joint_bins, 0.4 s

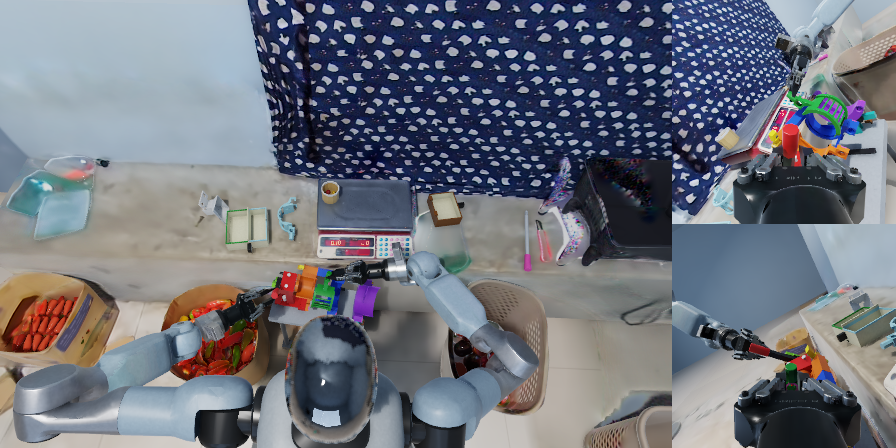R joints -20 47 -24 85 60 -22 -56, 439 31 154, -6 98 -19, 88 -4 -47, 16. L joints 32 4 45 -117 -12 -32 -14, 377 198 152, 61 -75 -26, -69 -34 -64, 23. Camera -88 -12 1334, 52 2 -85, 4 -100 0

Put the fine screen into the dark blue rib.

132 131 120 120 129 134 127 0 128 128 128 128 128 128 128 55
